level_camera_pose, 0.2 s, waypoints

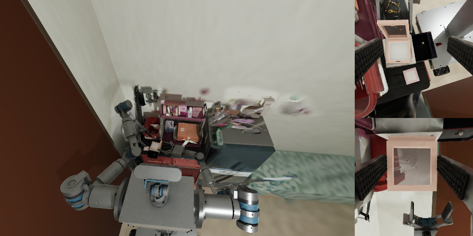R -120 1134 622, -92 19 34, -35 1 -94, 69. L -206 1029 603, 48 86 -18, -35 0 -94, 87. Camera 1204, 2 77 64, 100 -3 0
R470784405408519534465501406069 L449757401548586482465500406087

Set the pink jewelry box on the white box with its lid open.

R470784406408519534465500406058 L450757401548586482464500407089
